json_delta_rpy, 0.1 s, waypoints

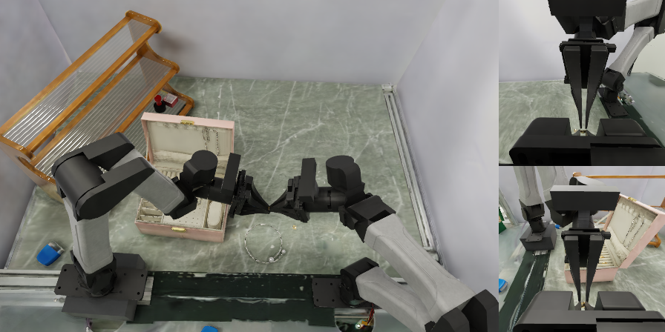R 165 -96 150, 15 91 -38, 99 -16 -1, 5. L 169 -75 135, -16 -98 -15, -99 16 2, 7. Camera -183 -2 922, 52 -3 -85, 1 -100 4

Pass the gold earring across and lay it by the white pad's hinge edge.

{"right": {"position": {"x": -1.7, "y": -9.0, "z": 4.1}, "rotation": {"roll": -0.3, "pitch": 0.4, "yaw": -0.1}, "grip": 0.09}, "left": {"position": {"x": 0.0, "y": 0.5, "z": -0.3}, "rotation": {"roll": 0.3, "pitch": 0.2, "yaw": 0.1}, "grip": 0.05}}
